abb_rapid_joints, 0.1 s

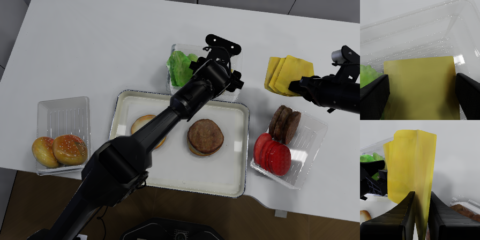R joints -4 107 -86 45 57 -19, 456 -212 149, 42 53 -74, 3 -82 -57, 12. L joints -36 143 -138 12 58 -24, 521 -31 43, 52 -11 -85, -27 -96 -4, 70. Camera 142 17 755, 30 5 -95, 15 -99 0
T_ROB_R: MoveAbsJ [-3.7,107.0,-85.7,44.9,56.7,-19.0], vmax, fine, tool0;
T_ROB_R: g_MoveTo 12.3;
T_ROB_L: MoveAbsJ [-36.1,143.4,-137.7,12.4,58.4,-24.5], vmax, fine, tool0;
T_ROB_L: g_MoveTo 70.4;

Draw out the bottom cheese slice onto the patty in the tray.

T_ROB_R: g_MoveTo 7.5;
T_ROB_L: MoveAbsJ [-35.9,143.6,-137.7,12.1,58.5,-24.2], vmax, fine, tool0;
T_ROB_L: g_MoveTo 76.8;
